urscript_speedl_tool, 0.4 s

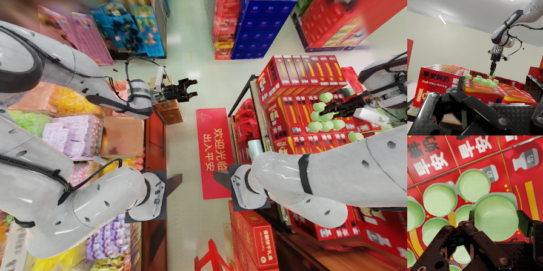R 727 604 285, -12 99 -1, -96 -11 26, 64. L -5 536 395, 96 -25 8, 2 -26 -96, 88. Camera 1094, 5 97 26, 100 -5 0

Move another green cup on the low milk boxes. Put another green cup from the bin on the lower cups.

speedl(in_tool([-0.002, -0.054, -0.006, 0.11, -0.04, 0.01]), a=5) # right
rq_move(187) # right
speedl(in_tool([0.000, 0.000, 0.000, 0.00, 0.00, 0.00]), a=5) # left
rq_move(0) # left
